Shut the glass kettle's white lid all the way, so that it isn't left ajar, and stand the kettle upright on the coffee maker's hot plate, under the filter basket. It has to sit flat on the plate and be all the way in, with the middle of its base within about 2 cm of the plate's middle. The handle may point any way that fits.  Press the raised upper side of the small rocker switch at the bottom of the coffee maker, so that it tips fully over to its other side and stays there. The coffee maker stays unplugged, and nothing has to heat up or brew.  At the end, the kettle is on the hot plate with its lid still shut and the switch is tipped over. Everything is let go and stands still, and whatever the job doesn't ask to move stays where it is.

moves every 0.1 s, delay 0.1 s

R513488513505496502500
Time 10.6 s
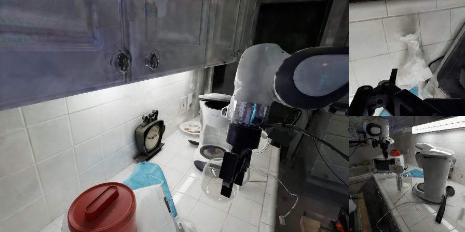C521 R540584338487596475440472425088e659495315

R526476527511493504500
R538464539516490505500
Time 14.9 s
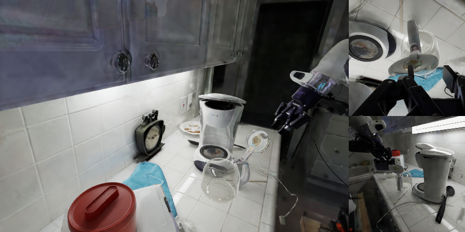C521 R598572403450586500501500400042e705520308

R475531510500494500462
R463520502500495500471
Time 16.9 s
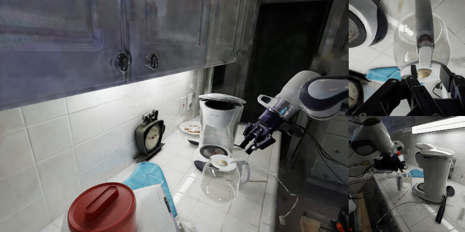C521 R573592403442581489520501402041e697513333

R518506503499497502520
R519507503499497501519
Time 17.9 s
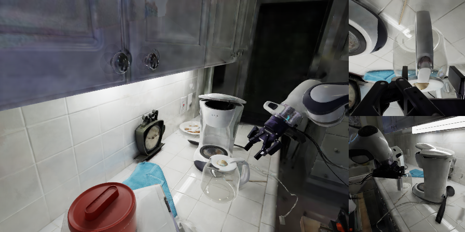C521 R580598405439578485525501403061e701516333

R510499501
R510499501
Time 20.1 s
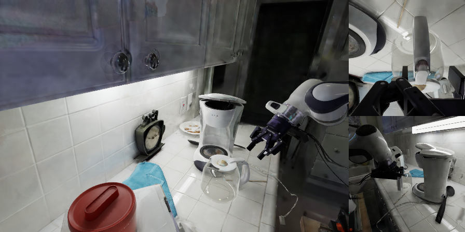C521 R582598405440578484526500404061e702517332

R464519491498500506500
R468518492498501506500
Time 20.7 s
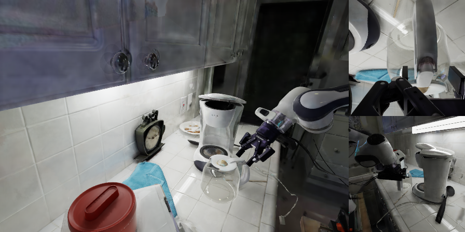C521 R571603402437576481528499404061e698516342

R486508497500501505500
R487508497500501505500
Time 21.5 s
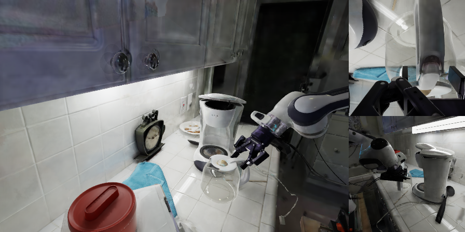C521 R566606400435574480528499404061e696516347

R497503501501501503500
R496503501501501503500
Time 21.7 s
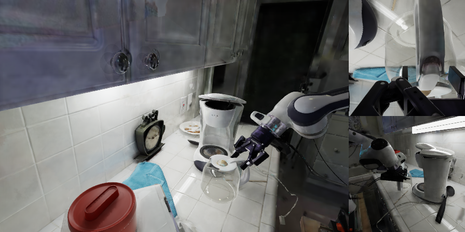C521 R566606400435574480528499404061e696516347

R496503501501501503500
R497503500
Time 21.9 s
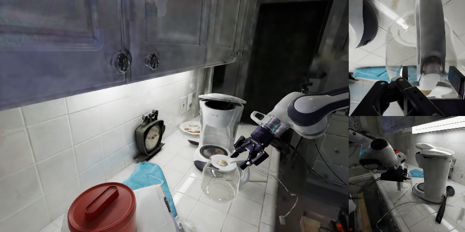C521 R566606400435573481528499404061e696516347

R498503499
hold
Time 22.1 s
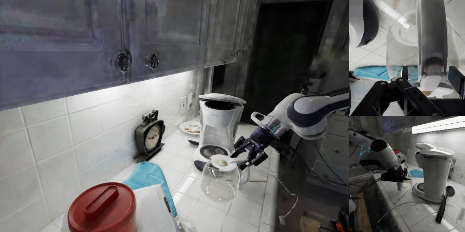C521 R565607400434572481527500404061e696517347

hold
hold
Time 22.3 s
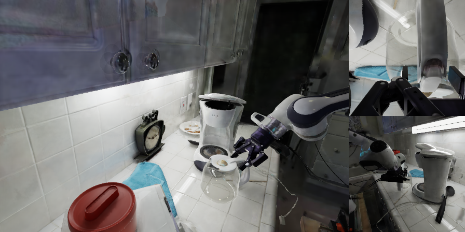C521 R565607400433572481527500404061e696517348

hold
hold
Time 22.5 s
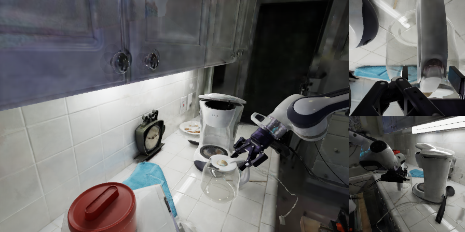C521 R565607400433572481527500404061e696517348

R500499500500500500460
R500499500500500500460
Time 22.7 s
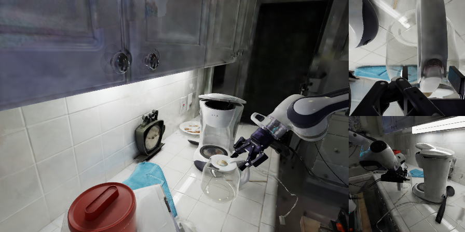C521 R565607400433572481527500404060e696517348

R500499500500500500460
R500499500500500500460
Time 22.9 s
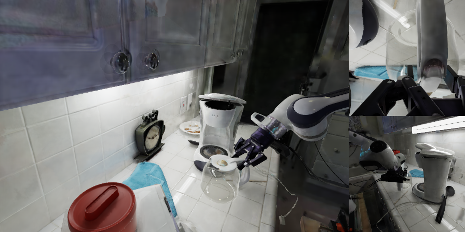C521 R565607400433572481527500404044e696517348

R500499500500500500461
R500499500499500500470
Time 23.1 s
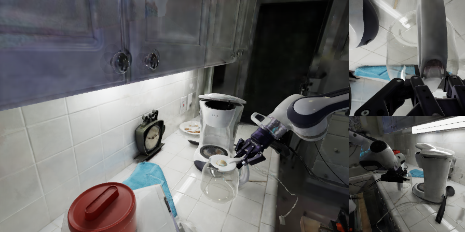C521 R565607400433572482527500404029e696517348

R500500500499500500471
R500500500499500500471
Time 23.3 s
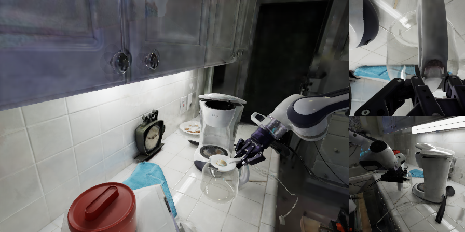C521 R565607400433572481527500404029e696517348

R500499500499500500471
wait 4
R500496500
R500493500
R501486498500503500490
R501479497500506500490
R495471496500514500490
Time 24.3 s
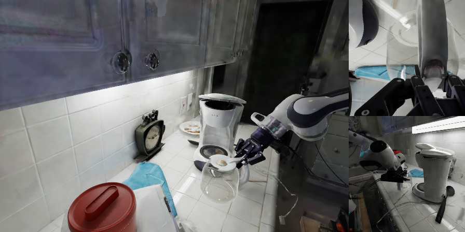C521 R565606400433572482526500403029e696516347

R491467496500520500490
R486466496501525501490
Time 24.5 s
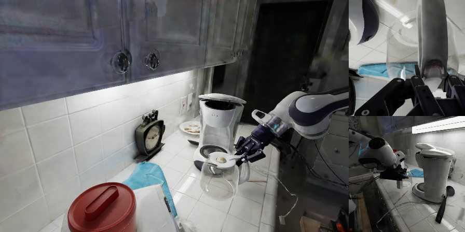C521 R564603400432572485521499402029e696515344

R484469496502527500490
R484477497502528500490
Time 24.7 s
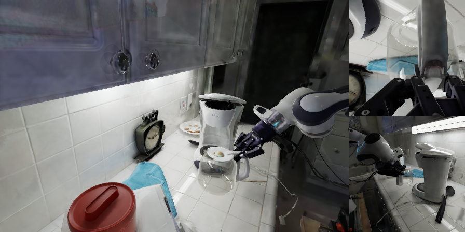C521 R561597399431572492510498400029e695513340

R485484497502528499490
R486493498502528499490
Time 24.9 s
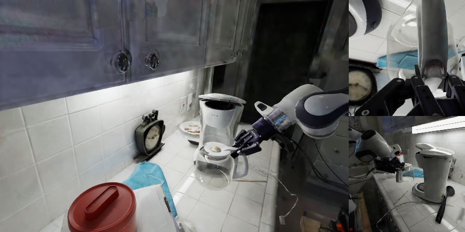C521 R558593398430572501497499400029e693510336

R486498499502528499490
R486501499502529499490
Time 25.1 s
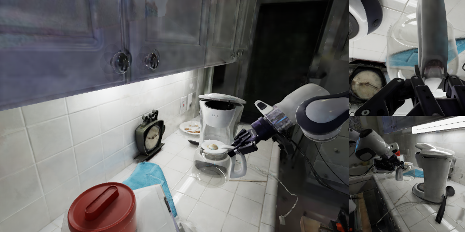C521 R555592398431572510484498401029e688506332

R486502500502528499490
R491502502502521500490
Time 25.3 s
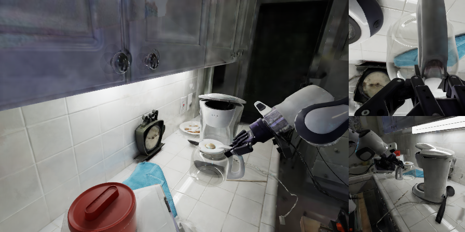C521 R552592396434572521468498405029e680501327

R492502502502519500490
R494500503502518501490
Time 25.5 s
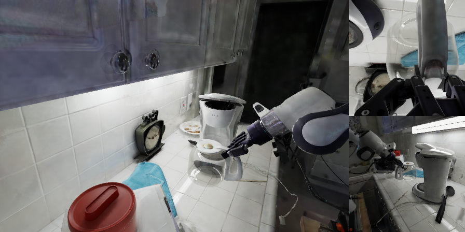C521 R551593396437573526461499408029e675499324

R494497503502518501490
R495497502502514501490
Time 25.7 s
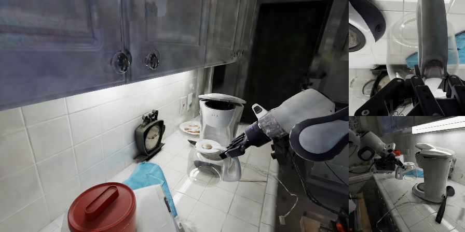C521 R550593396439573531454499411029e670497320

R496498502502514501490
R496497502502515501490
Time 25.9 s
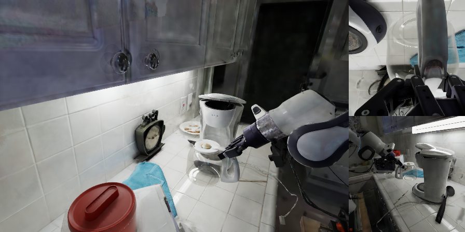C521 R548593395442573535448499415029e665496316

R495496502503516501490
R495496502503513501490
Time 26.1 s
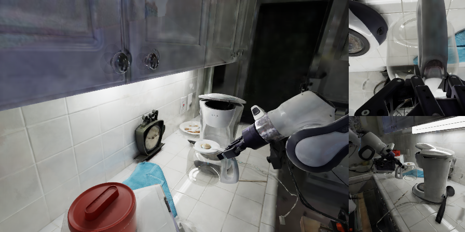C521 R548593395444574538442499418029e661495312

R496496503502509502490
R498495506502506502490
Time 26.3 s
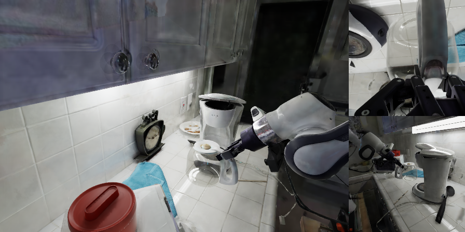C521 R547593394447574542438500422029e657495308

R499494507502504502490
R499494507502503502490
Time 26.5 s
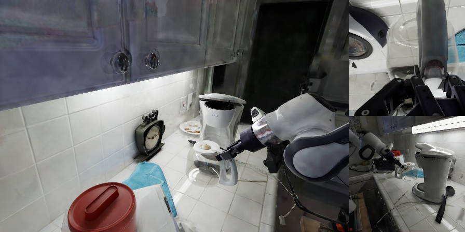C521 R547594394448574543436500423029e656495306

R499494506502502502490
R499495504
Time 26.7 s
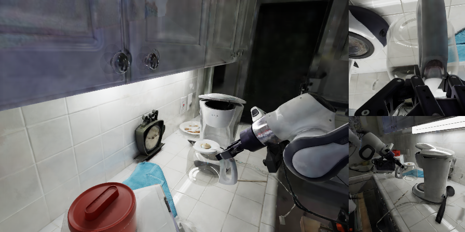C521 R547593394448573544435500424029e655495306

R499497502
hold
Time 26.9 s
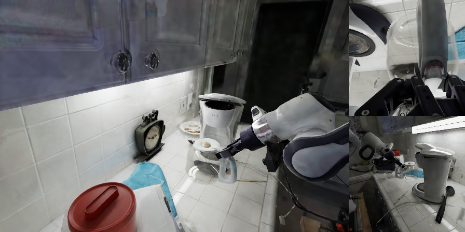C521 R547592395448572545435500424029e655495305

hold
hold
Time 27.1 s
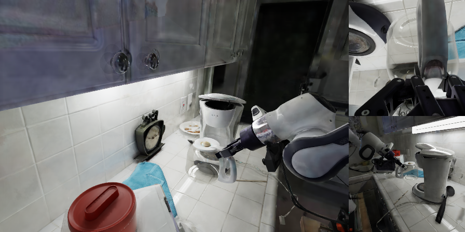C521 R547592395448572545434500425029e655495305

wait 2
R506500514500501500490
R511500527500502500490
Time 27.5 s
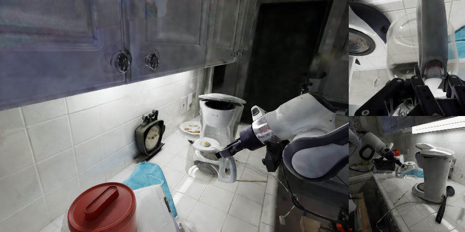C521 R547592395448572546434500425029e655495305

R516500540500504500490
R518501546501503499490
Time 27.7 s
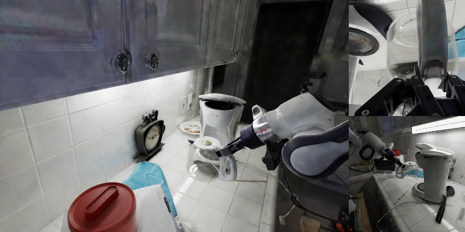C521 R549592399448572546432499426029e655495307

R517502547501502499490
R517502547501502498490
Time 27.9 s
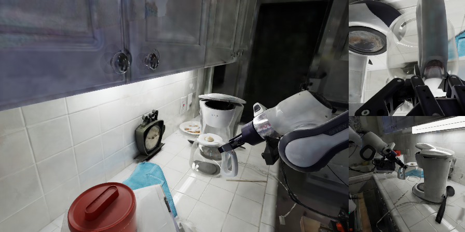C521 R553592408450572549429499429029e654494310

R515502545
R513502544
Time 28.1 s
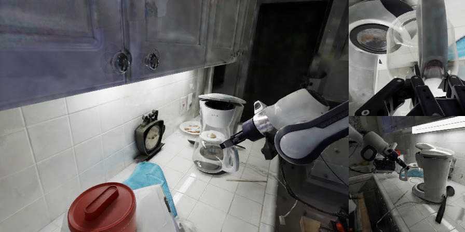C521 R557592415451572550428499431029e654494314

R512502543501498499490
R511502541
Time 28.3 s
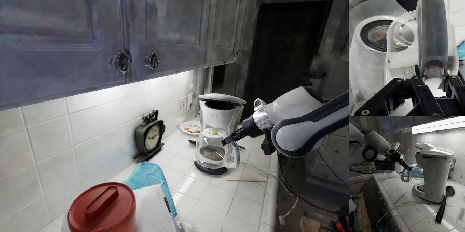C521 R559592420452572550427499432029e654494317

R507503529501497499490
R504503524501497498490
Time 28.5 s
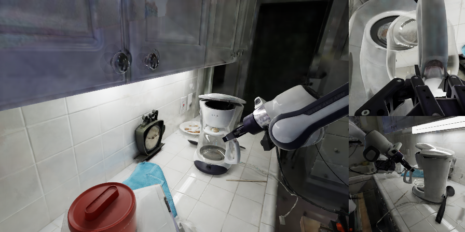C521 R562592426452572551427498432029e654494321

R502502520501497498490
R502502518501496498490
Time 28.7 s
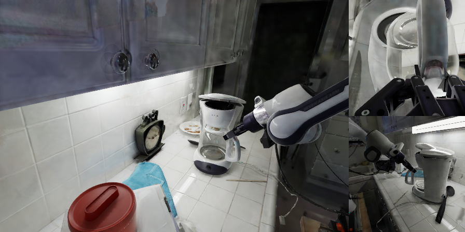C521 R563592430452572551426499433029e654494324

R502502516501496498490
R501502512500496498490
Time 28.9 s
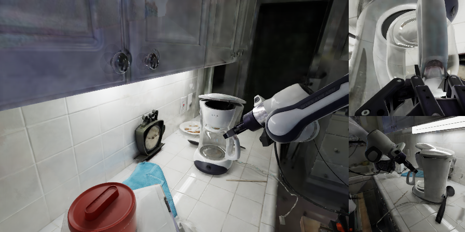C521 R564592434452571551426499433029e654494326

R500504508500496498490
R499505505500496498490
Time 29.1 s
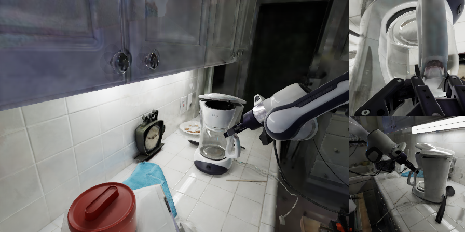C521 R565592436452571552426499433029e655494328

R499507504500496498490
R499508504500496498490
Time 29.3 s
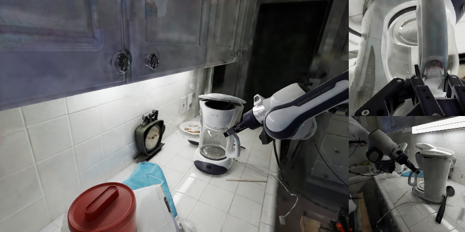C521 R565592437452571551426499433029e655494329

R500508505500496499490
R499506504500496499490
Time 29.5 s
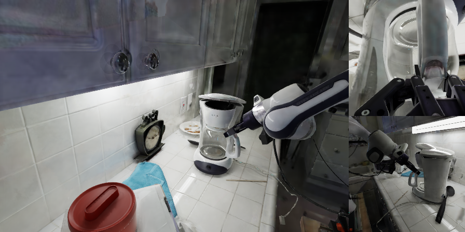C521 R566593438452572551426499432029e655494331

R498504502500497499490
R497502499501497499490
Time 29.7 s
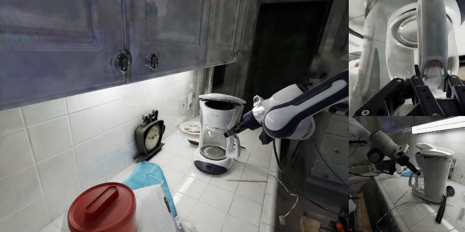C521 R566594439452572551427499432029e655495332

R496502497501497499490
R497502497501497499490
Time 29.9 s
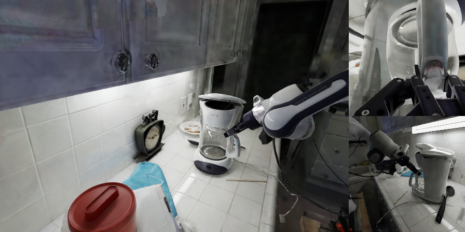C521 R566594440452572551427499432029e655495333

R497502497501497499490
R497502497
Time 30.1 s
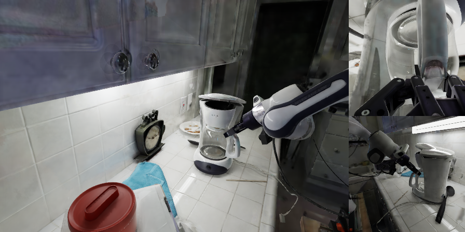C521 R566594440452572551427499432029e655495333

R498502498
R499502498
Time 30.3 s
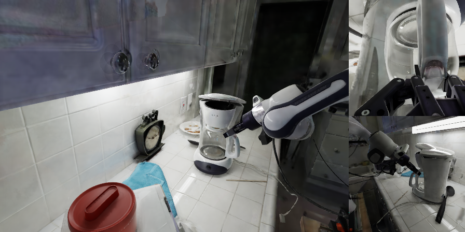C521 R566594439451571550428500431029e655495333

R500502499
R501502499
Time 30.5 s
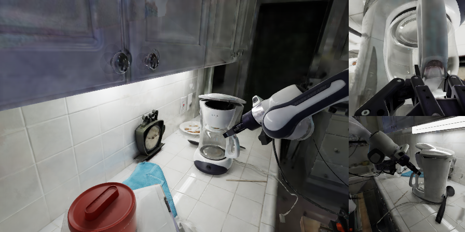C521 R565594439451571550428500430029e655495333

R501502499
R501502499
